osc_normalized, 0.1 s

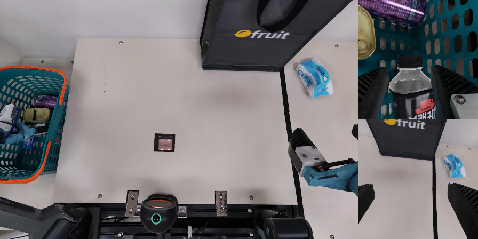R 206 -286 480, 76 0 -64, 7 -99 9, 94. L 305 470 71, 39 -56 -73, -8 -81 58, 53. Camera 126 -8 860, 26 -1 -96, 1 -100 1

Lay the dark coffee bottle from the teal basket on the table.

[0.000, 0.000, 0.000, 0.000, 0.000, 0.000, -1.00, 0.019, -0.026, -0.038, 0.000, 0.000, 0.000, -0.12]
